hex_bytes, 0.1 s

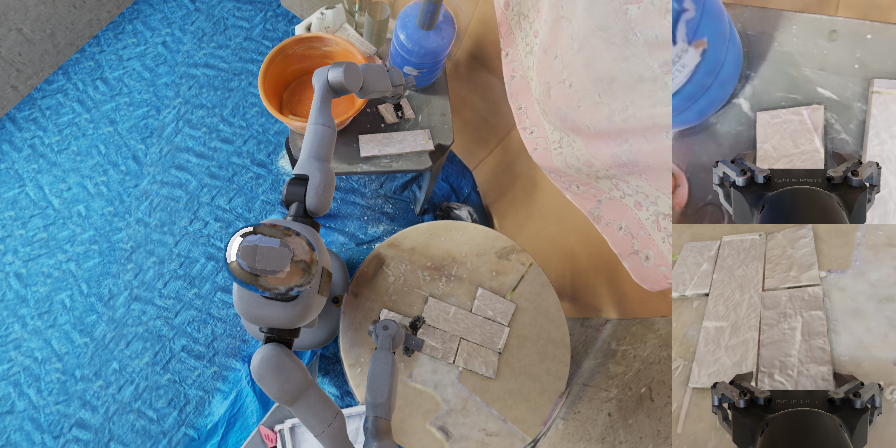R 311 1469 -70, 51 86 -7, -36 15 -92, 102. L 270 1504 875, 26 95 18, 29 10 -95, 102. Camera 1532, 0 97 24, 100 0 0

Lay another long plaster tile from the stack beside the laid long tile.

7FE8018038008008000007E77FB81B800800800001
